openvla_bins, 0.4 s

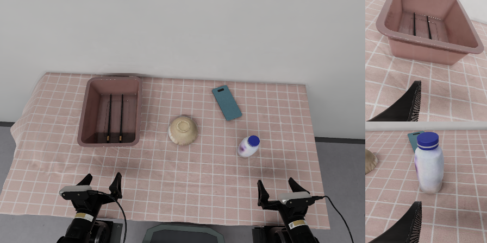R 303 200 734, -11 -65 75, 99 -5 10, 100. L -256 182 731, 12 -65 75, 97 -7 -22, 100. Camera 877, 2 -40 -92

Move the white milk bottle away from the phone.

127 114 130 122 130 124 255 128 128 128 128 128 128 255
